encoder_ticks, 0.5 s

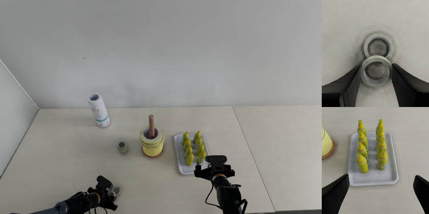R joints -3 38 -27 3 36 -4, 217 -303 204, 76 -5 -65, -4 -100 3, 99. L joints -41 71 -9 3 8 -12, 148 171 24, 33 -26 -91, -54 -84 5, 45. Camera -92 -54 963, 66 -4 -75, -4 -100 2
2017,2475,1744,2088,2457,1999,99,1577,2856,1943,2077,2142,1906,45

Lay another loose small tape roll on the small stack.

2017,2475,1744,2088,2457,1999,100,1591,2770,1883,2047,2294,1942,0
